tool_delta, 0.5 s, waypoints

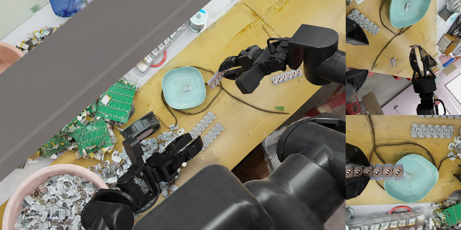R 166 1069 412, -51 85 13, -62 -47 63, 16. L 60 1041 185, 71 30 64, 60 -74 -31, 42. Camera 1168, 0 97 24, 100 0 0

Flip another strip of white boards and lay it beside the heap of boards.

R622514485438548453493 L537515453479537425501
